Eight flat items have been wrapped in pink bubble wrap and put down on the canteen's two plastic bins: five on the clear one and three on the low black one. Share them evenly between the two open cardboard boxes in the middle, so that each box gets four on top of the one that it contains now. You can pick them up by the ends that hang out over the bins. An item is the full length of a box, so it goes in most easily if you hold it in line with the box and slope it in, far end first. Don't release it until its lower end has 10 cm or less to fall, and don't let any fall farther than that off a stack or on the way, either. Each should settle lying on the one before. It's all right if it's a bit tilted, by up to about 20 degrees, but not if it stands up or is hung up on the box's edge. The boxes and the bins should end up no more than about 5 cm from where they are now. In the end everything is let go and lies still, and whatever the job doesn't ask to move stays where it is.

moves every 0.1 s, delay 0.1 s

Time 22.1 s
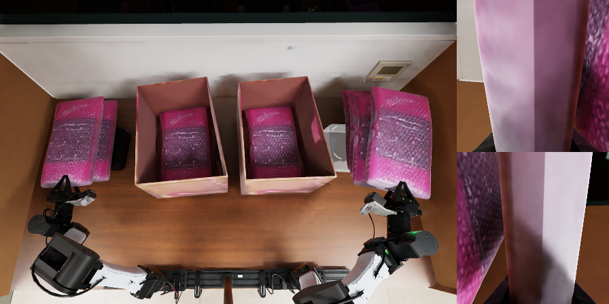C571 R628688291524503597503400502031 L357722306495504600507600497032

R497492499 L501482500503502508490
L500495499501501503490
R500503500 L499502499
R501503500 L498502499
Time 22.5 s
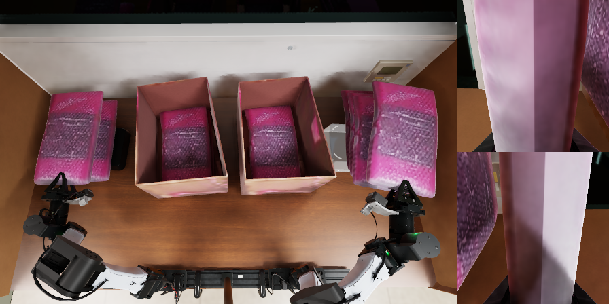C571 R627686290523502597501400501031 L358719306497501600502600499032

R501503500 L497502499
R501502500 L498502499
R501502500 L498502499
R501502500 L498502500
R501502500 L499502500
L499502500
L499502500
L499502500
R495500500 L504492499499498499490
R488499500 L509483499499497499490
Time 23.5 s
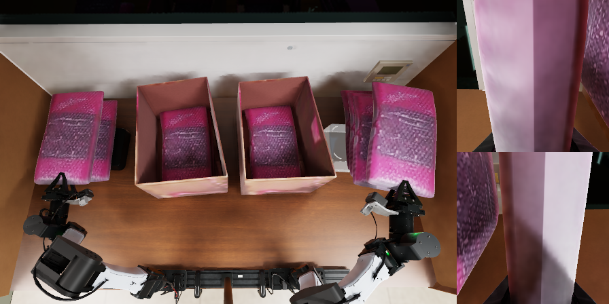C571 R627686290523502597502400502031 L358719306497501600502600499032

R471496501500499500490 L523460497500497500490
R456492501501498499490 L537442497501497502490
R445494501501497499490 L550435497
R441499501500496500490 L554436498501498501490
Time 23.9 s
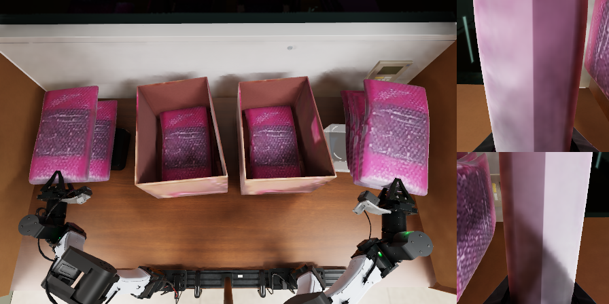C571 R614682292519501598500400501031 L365701305493502600502600499032

R443504501500498501490 L557448496501496500490
R447506501500500502490 L559459495500494499490
R450506501499502502490 L562475494499492497490
R453507501499503502490 L564485494500491497490
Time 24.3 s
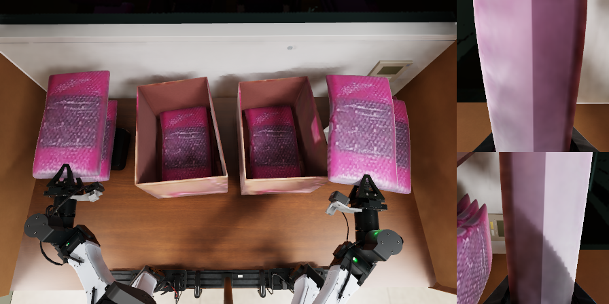C571 R588679294507500600500400500031 L391680303492500600499600500032

R454509501499504501490 L563498493500489497490
R456510502499505501490 L560506492499487497490
R456512503499505501490 L558512492499486496490
R457513503499505500490 L555514492499485497490
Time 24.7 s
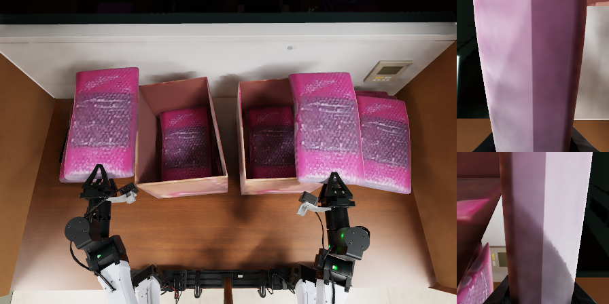C571 R567678295499499600500400499031 L417678300492499600498600501032

R459514504497503500490 L551513492498484497490
R459513504495502500490 L547514492497483498490
R469513507491502499490 L549515494497485498490
R477511509487501499490 L554516495497487498490
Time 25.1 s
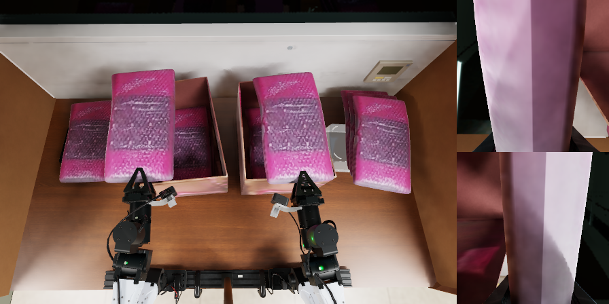C571 R548683296490506599499400506031 L444678298493498600500600502032

R493503511485503499490 L548518501491492496490
R501493513485504500490 L542520505485496495490
R502490518484503500490 L522513511479496493490
R501493522483502500490 L510500514479497490490
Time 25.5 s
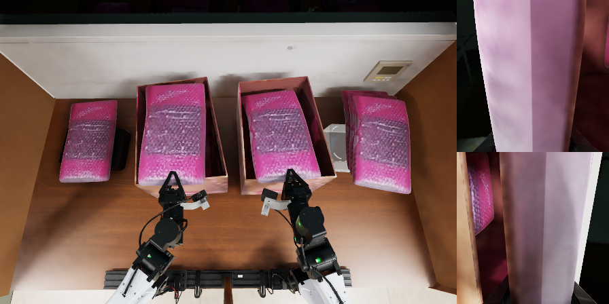C571 R545688300491534594495406534031 L462688298493522597495597477031

R501499529483502500490 L501496522479497488490
R501504534482501500490 L502500531478498488490
R500505535485501500490 L500507539478498490490
R500505534487501500490 L500512543479498491490
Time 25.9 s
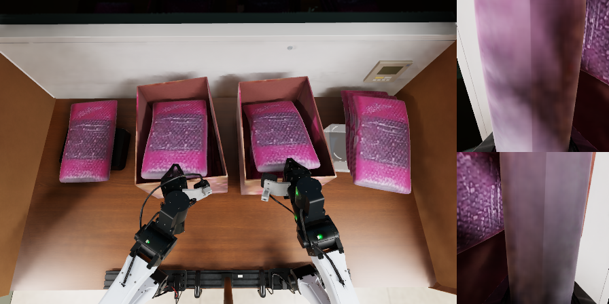C571 R546691309494553584495415553031 L460689305491546588500588453031

R500502527492501500490 L500510537485498493490
R501500521494501500490 L499506530490497495490
R501498512 L500501518495498496490
R502497508 L500498511499498497490
